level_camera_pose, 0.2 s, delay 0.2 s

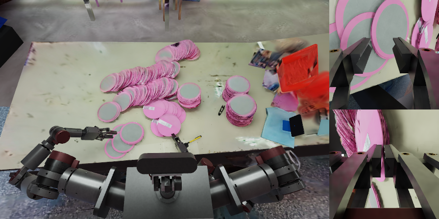R 40 1227 537, -33 44 83, 16 90 -41, 4. L -355 1179 532, 64 72 27, 66 -69 29, 33. Camera 1267, -1 85 52, 100 2 0
R510807384467544583516590459004 L411795383564572527566431529033

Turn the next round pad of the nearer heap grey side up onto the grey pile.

R510807384467544584516590459000 L411795383564572527566431529034
